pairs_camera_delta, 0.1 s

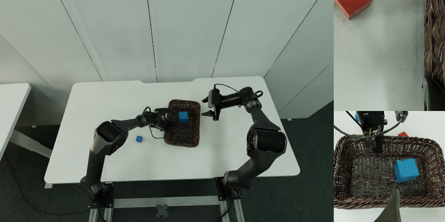R 192 -18 899, -67 20 72, 14 -91 38, 69. L 11 103 1036, 38 32 87, 92 -6 -38, 10. Camera 998, -2 -51 -86

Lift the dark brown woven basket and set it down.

R: position x=-1 y=+4 z=-7 rotation rx=-0.1 ry=-1.7 rz=-0.2 grip=+1 | L: position x=+1 y=+6 z=+15 rotation rx=+0.5 ry=+0.3 rz=-0.7 grip=-10
